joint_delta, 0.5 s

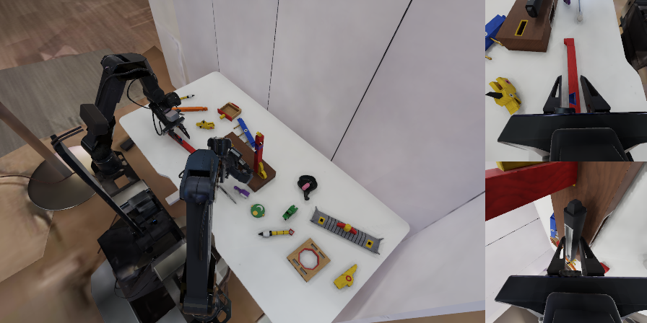R joints 44 130 -61 -25 -16 121, 390 -12 72, 69 27 -67, -70 -1 -72, 25. L joints 8 130 -47 9 -60 94, 299 231 44, 10 -84 -53, -99 -10 -3, 37. Camera 30 -471 900, 37 43 -82, 76 -65 0

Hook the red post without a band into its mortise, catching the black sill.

R500499500500500500475 L499523503491490498501
